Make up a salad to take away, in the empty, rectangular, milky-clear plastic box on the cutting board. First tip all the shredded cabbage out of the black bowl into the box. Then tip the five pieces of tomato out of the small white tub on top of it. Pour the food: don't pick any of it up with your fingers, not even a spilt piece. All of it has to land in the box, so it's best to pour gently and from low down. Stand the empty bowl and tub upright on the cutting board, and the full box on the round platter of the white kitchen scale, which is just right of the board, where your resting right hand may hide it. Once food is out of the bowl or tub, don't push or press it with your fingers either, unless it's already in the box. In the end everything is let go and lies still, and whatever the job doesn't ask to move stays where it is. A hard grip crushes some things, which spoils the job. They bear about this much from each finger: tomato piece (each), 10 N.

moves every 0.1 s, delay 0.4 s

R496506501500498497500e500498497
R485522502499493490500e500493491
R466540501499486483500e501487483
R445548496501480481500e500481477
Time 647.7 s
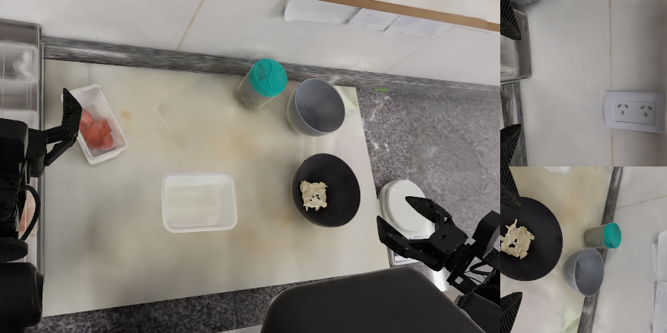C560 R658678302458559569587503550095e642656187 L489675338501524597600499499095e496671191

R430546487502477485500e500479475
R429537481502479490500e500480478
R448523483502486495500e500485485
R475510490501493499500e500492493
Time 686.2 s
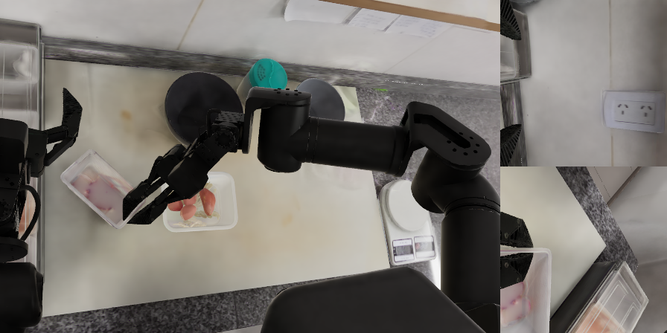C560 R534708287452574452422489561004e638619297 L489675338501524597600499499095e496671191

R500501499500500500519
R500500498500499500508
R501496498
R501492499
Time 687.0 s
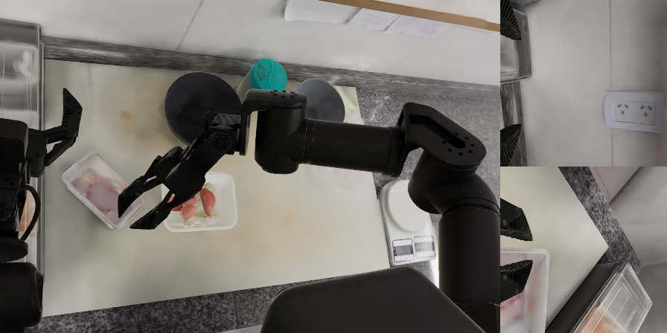C560 R534708286454574452421490561026e638619297 L489675338501524597600499499095e496671191

R501487501
R501488501
R501492500
R501497501
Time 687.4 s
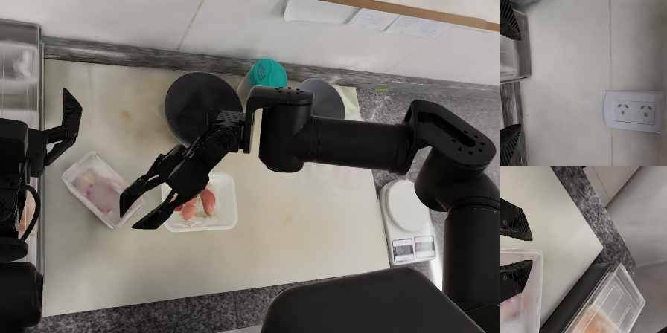C560 R534704286454574452421490561026e639616297 L489675338501524597600499499095e496671191

hold
hold
R499498499500500501500e502501499
R497493493501496504500e504507497
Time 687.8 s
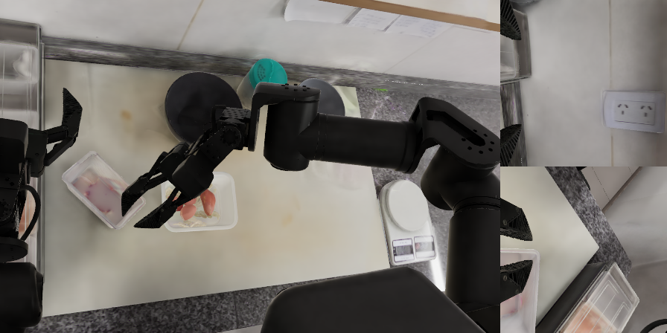C560 R534701286454574452421490561026e640615297 L489675338501524597600499499095e496671191

R495488485501491507500e507515493
R495483480502488510500e509522490
R497482480504486512500e512527486
R503483482507485513500e515530482
R511488488510485512500e517532477
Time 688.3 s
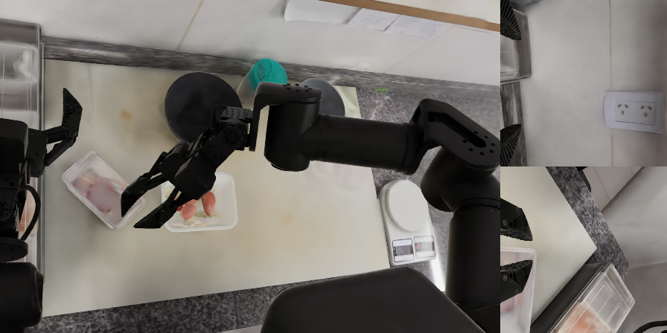C560 R533698283453573450418485555026e642618296 L489675338501524597600499499095e496671191

R521496495513486509500e520533473
R530505505517488506500e521532470
R539513514519490502500e522529467
R548520521521492497500e522525466
